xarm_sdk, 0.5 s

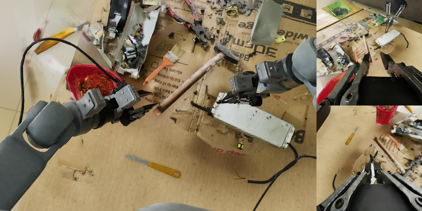R 437 -60 160, -17 49 -86, 92 39 4, 7. L 376 133 223, 52 -59 -62, -75 -66 0, 31. Camera 104 49 1192, 26 6 -96, 23 -97 0
right.set_servo_cartesian([437.0, -59.9, 160.4, 177.6, -31.1, 114.1])
right.set_gripper_position(62)
left.set_servo_cartesian([376.0, 132.7, 223.2, -179.6, -51.6, -48.9])
left.set_gripper_position(261)

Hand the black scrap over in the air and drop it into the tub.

right.set_servo_cartesian([436.9, 2.2, 169.2, 179.4, -42.7, 106.7])
right.set_gripper_position(0)
left.set_servo_cartesian([407.3, 108.5, 219.1, -179.2, -50.6, -63.1])
left.set_gripper_position(251)
